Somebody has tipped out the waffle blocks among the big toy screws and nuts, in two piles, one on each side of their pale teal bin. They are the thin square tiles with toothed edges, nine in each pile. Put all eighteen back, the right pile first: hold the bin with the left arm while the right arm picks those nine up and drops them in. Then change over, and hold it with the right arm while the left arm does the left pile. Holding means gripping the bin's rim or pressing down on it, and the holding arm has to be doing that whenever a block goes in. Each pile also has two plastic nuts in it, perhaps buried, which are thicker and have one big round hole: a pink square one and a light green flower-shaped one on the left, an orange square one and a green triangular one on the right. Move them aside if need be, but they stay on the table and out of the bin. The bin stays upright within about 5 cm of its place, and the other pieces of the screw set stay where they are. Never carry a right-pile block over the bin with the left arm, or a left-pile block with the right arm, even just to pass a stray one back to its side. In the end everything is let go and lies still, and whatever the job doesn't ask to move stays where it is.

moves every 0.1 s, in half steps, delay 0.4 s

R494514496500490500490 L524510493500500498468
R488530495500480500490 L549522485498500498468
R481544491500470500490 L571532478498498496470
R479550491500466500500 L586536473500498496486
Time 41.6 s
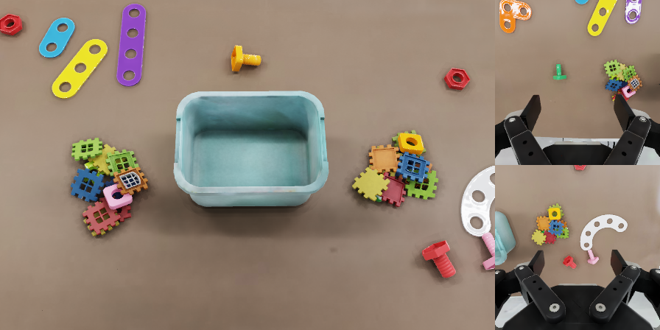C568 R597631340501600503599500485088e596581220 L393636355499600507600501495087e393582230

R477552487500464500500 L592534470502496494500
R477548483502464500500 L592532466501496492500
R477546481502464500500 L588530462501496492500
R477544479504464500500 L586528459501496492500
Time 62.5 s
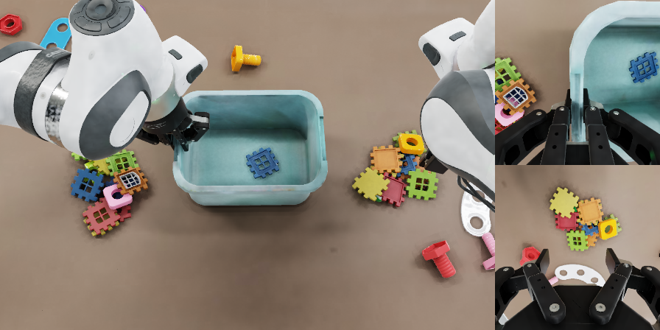C568 R571678328500600499527501596077e593580214 L471695336512599500599488501014e406585240

R527498488500490500500
R527498488500490500500
R527498488500492500500
R525498488500492500500
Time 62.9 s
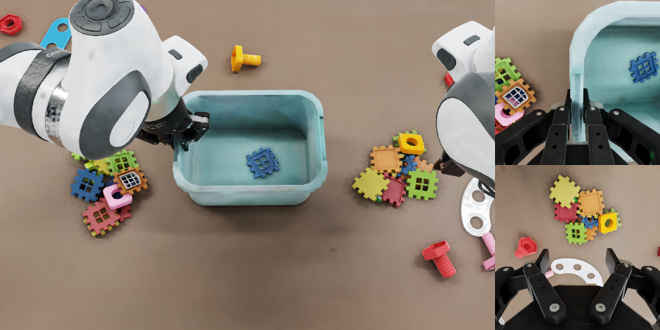C568 R575678327500600499521500598077e593580212 L471695336512599500599488501014e406585240

R519498489
R513498489
R509498491
R509498491
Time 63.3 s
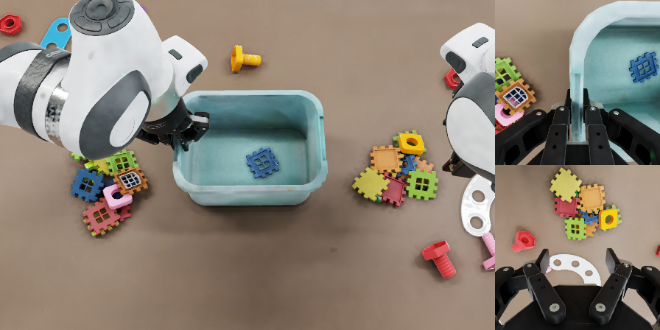C568 R578678326500600500518500598077e594580211 L471695336512599500599488501014e406585240

R507498492
R506498494
R500498496
hold
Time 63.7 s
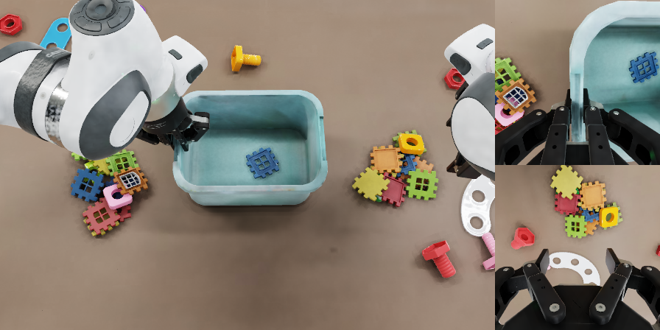C568 R579678326500600500516500599077e594580211 L471695336512599500599488501014e406585240

hold
hold
hold
hold
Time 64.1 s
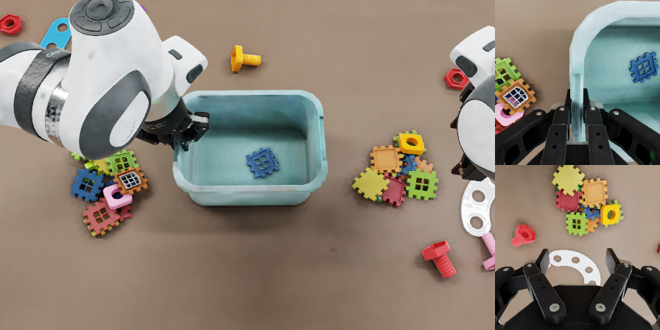C568 R580677325500600500515500599077e594580210 L471695336512599500599488501014e406585240

hold
hold
hold
R504526500504502500500
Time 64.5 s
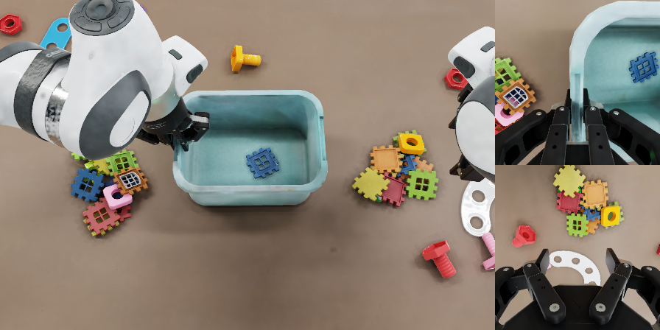C568 R580677325500600500515500599077e594580209 L471695336512599500599488501014e406585240

R506550498506502498500
R506572494510502497500
R507584490512502497500
R507586490512502497500
R509584489512502495500
R508582494512502495500
R506582498514502495500
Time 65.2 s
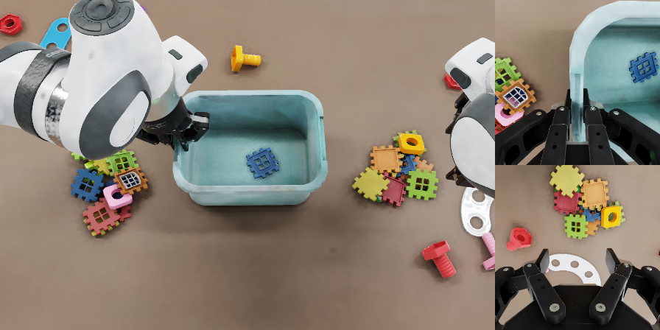C568 R580684325499600503515497599077e594580209 L471695336512599500599488501014e406585240

R504580504512502495500
R502574508510502495500
R501566512508502496500
R499546514504502498500
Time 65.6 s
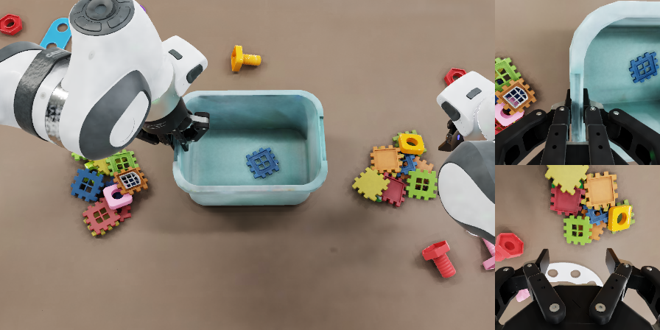C568 R582696323500600509515491598077e594580210 L471695336512599500599488501014e406585240

R497538516504502498500
R497532516
R497532516504504498500
R499532514
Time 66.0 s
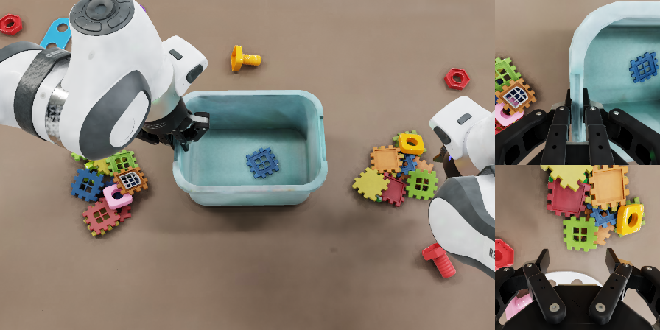C568 R583705322501599514514485598077e594580212 L471695336512599500599488501014e406585240

R499532514504504498500
R499532514
R499532514
R499528514
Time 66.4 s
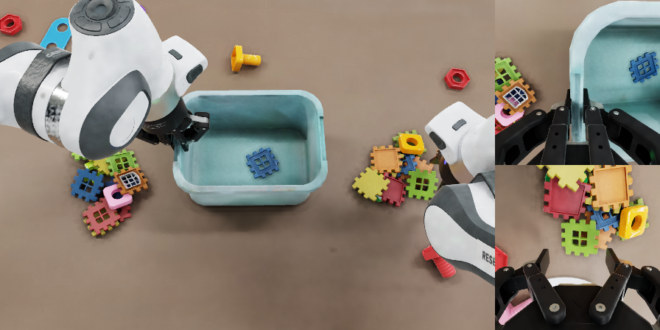C568 R583709323502599516514484598077e594580215 L471695336512599500599488501014e406585240

R499522514
R499516514
R501512512
R501510512
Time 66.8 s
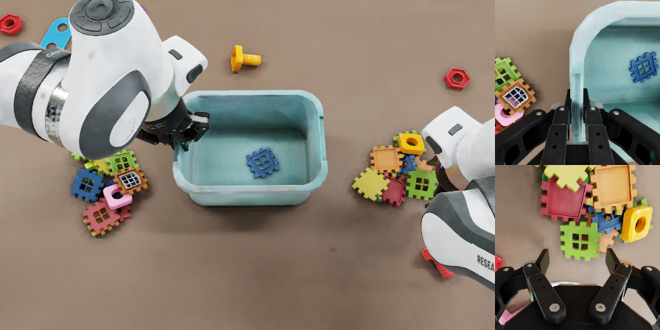C568 R582712323502598517515482597077e594580217 L471695336512599500599488501014e406585240

R501510512
R499508512
R499504510
R499500510
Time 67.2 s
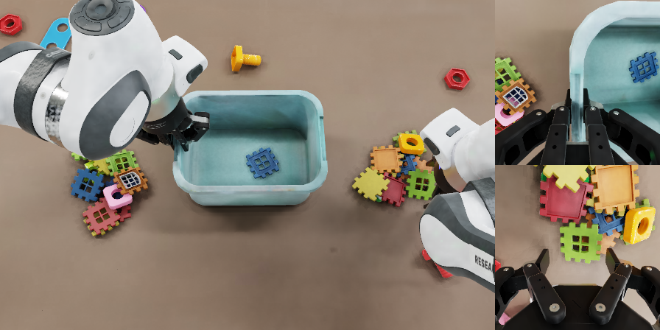C568 R582713323502598518515482597077e594581219 L471695336512599500599488501014e406585240

R498498506
R500496502
hold
hold
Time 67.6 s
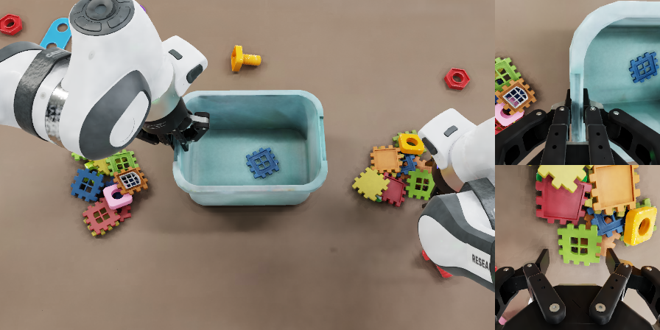C568 R582715324503598518516482597077e594581220 L471695336512599500599488501014e406585240

R502498496
R502498496
R502498496
R502498496
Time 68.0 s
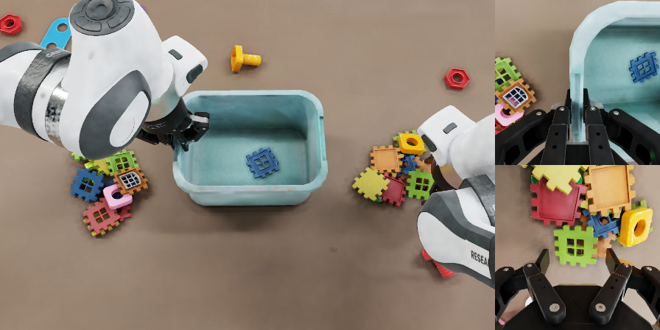C568 R582715325503598518516482597077e594581221 L471695336512599500599488501014e406585240

R502498496
R502498496
R502498496
R500498496
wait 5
R500500498
R500504498
R500506498
R500510500
R500512500
R500516500
R500518500
R500522502
R500524502
R500528504
R500528504
R498530506
R499528508
R499528510
R499528510
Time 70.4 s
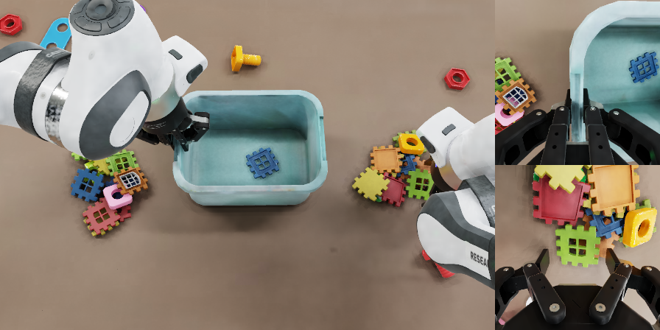C568 R583715324503599517515483597077e594581222 L471695336512599500599488501014e406585240

R499530512
R499532512
R499536512
R499540512
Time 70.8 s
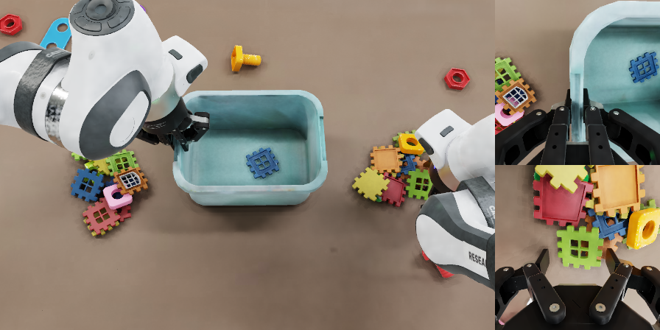C568 R583717324504599516515483597077e594581223 L471695336512599500599488501014e406585240

R500500500500500500500
hold
hold
hold
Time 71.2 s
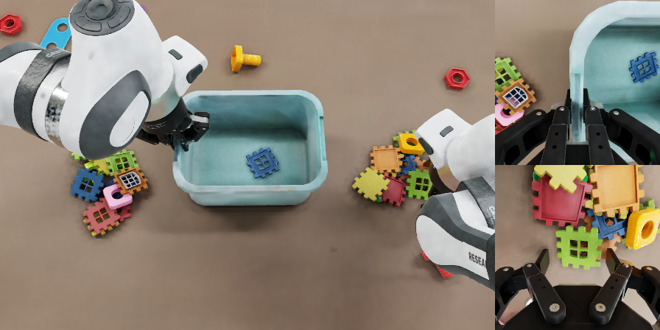C568 R583717324504599517515483597077e594581223 L471695336512599500599488501014e406585240

R500496500502500502500
R498492500
R498492500
R498492500
R498492500
R498494500
R498496500502500502488
R498498498502500502488
R498502498502500502482
R498504496500500502493
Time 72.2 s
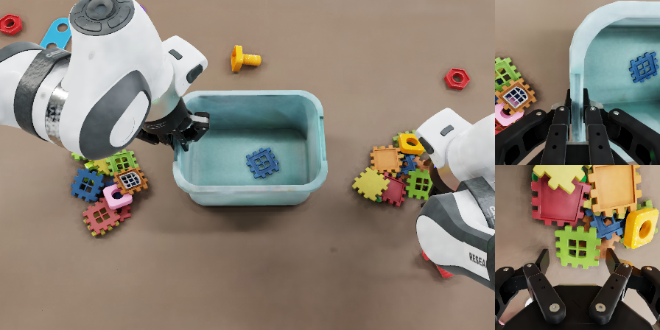C568 R583716325504598517515482597077e594581222 L471695336512599500599488501014e406585240

R498504496500500502471
R498504496500500502476
R498502498502500500478
R500504498502498500485
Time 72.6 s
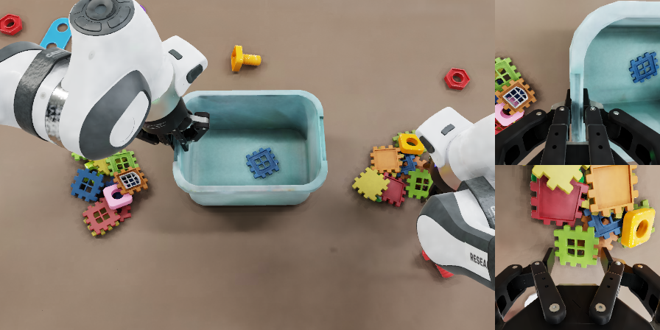C568 R583715325504598518515482597061e594581222 L471695336512599500599488501014e406585240

R500492498502498500485
R500482498500500500485
R498442500498500500490
R498406500494500500490
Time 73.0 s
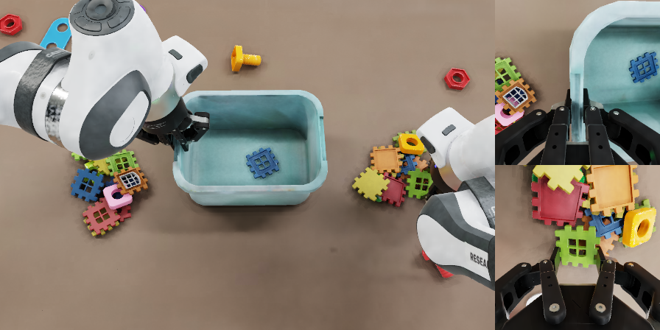C568 R582715325503598518516482597050e594581221 L471695336512599500599488501014e406585240

R494374500488500501490
R490356503484500501490
R486352505480500503490
R486358507478500503490
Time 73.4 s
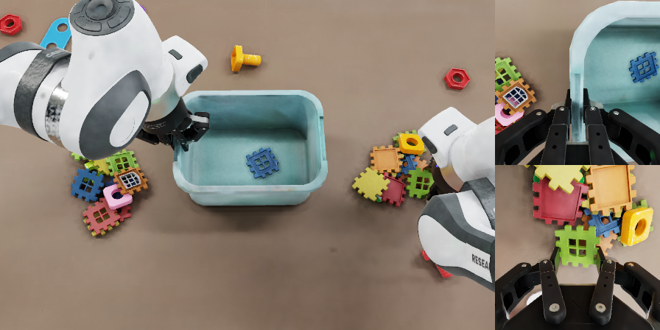C568 R582713324503598518516482597050e594581219 L471695336512599500599488501014e406585240

R489366511476500503490
R491370513476500503490
R495410514482500503490
R499448516488500503490
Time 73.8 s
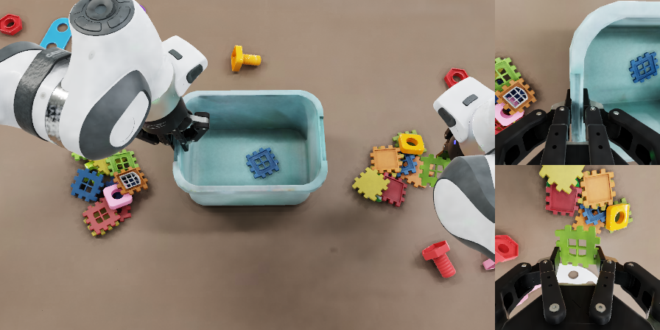C568 R581693323502599511516489598050e594580209 L471695336512599500599488501014e406585240

R503482514492500501490
R507500512494502500490
R507504512494502500490
R507504512494502500490
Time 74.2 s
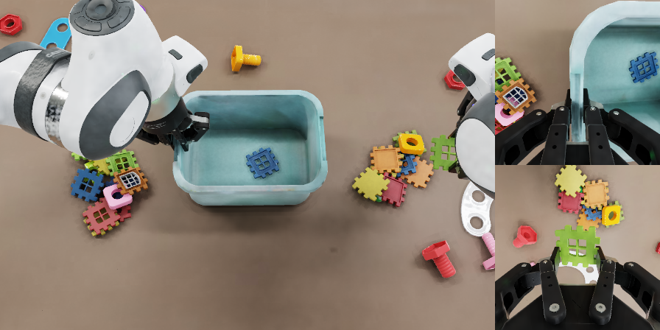C568 R579676323500600503515497599050e594579206 L471695336512599500599488501014e406585240

R505502512
R501502514
R499500512
R499500508
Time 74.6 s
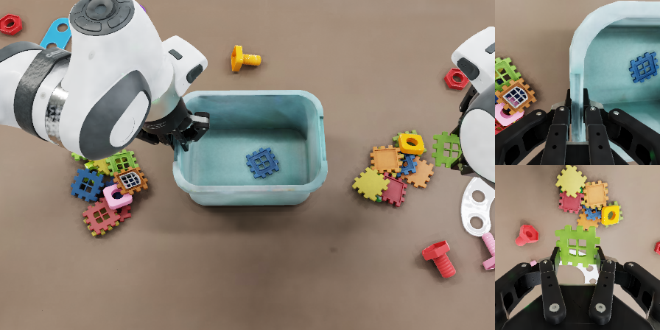C568 R580674323500600502515498599050e594579206 L471695336512599500599488501014e406585240

hold
hold
R504498496
R504498496
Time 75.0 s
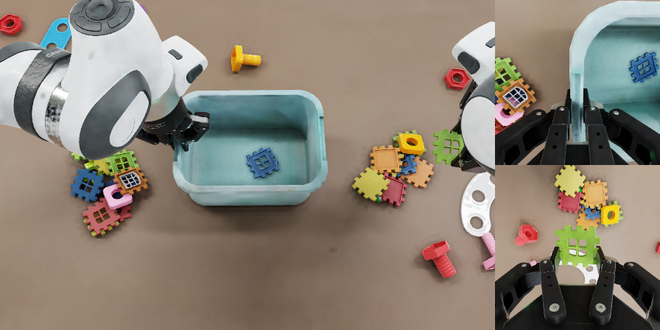C568 R580675325500600499516501599050e595580209 L471695336512599500599488501014e406585240

R504498494
R504498494
R504498494
R504498494
R504498494
R504498494
R502498494
R502498494
R502498496
R502500496
R502502496
R502502498
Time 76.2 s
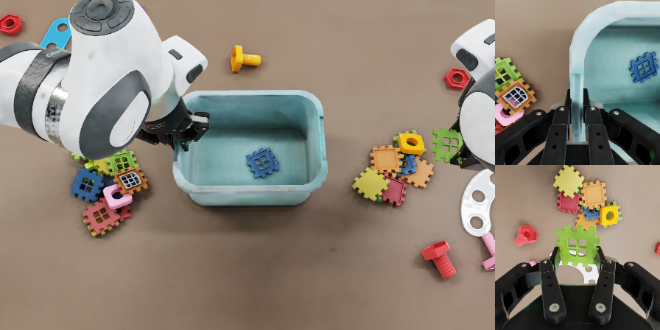C568 R580675325499600499516501599050e595580210 L471695336512599500599488501014e406585240

hold
hold
hold
hold
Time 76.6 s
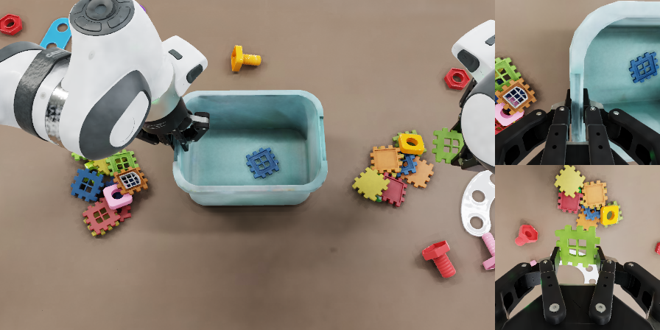C568 R580674325500600499516501599050e595580209 L471695336512599500599488501014e406585240

R470504508500496500490
R441506512500490500490
R415508515500486500490
R399508522502484500490
R392510531500484500490
R394512539500484500490
R395516545500484502490
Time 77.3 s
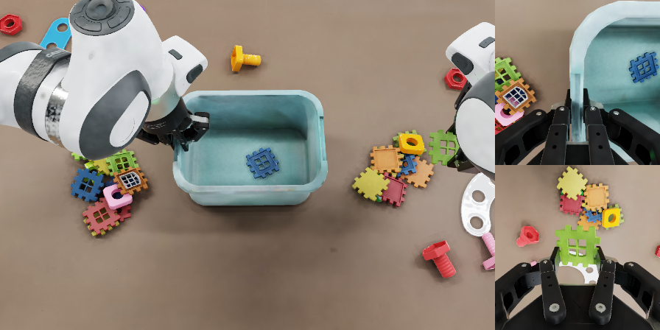C568 R577674324500600499513501599050e594580209 L471695336512599500599488501014e406585240

R393518549498484502490
R395520549498484502490
R391518547498484500490
R389518547498484500490
